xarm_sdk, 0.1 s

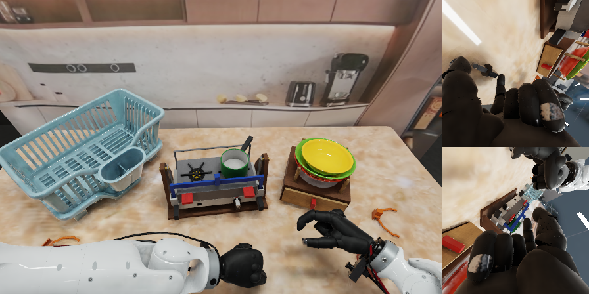R 343 -190 148, -20 98 -1, -98 -19 5, 20, tips -2 -137 182, -5 -162 183, -10 -140 106, 3 -137 95, 18 -130 87. L 304 -62 33, 17 -3 -99, 21 -98 6, 59, tips -23 118 187, -17 191 185, -15 141 92, 4 140 85, 17 139 82. Camera 92 -13 692, 70 2 -71, 2 -100 -1
right.set_servo_cartesian([343.4, -190.1, 148.2, 98.6, 87.1, -160.1])
right.set_gripper_position(181)
right.move_thumb(-1.9, -137.3, 182.4)
right.move_index(-4.8, -161.6, 182.6)
right.move_middle(-9.6, -140.3, 105.7)
right.move_ring(3.1, -137.3, 94.9)
right.move_little(18.3, -130.3, 87.4)
left.set_servo_cartesian([303.9, -61.7, 32.8, 176.4, -9.1, 12.8])
left.set_gripper_position(536)
left.move_thumb(-22.6, 117.8, 187.0)
left.move_index(-16.9, 191.3, 185.4)
left.move_middle(-14.6, 140.8, 92.0)
left.move_ring(3.7, 140.2, 85.1)
left.move_little(17.1, 139.1, 81.5)

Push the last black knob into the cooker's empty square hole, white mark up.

right.set_servo_cartesian([343.4, -189.9, 148.4, 100.1, 87.1, -158.6])
right.set_gripper_position(228)
right.move_thumb(-1.4, -137.8, 182.1)
right.move_index(-4.6, -161.1, 182.3)
left.set_servo_cartesian([301.2, -62.3, 28.6, 176.4, -9.1, 12.8])
left.set_gripper_position(454)
left.move_thumb(-19.9, 120.3, 186.6)
left.move_index(-14.5, 188.6, 184.8)
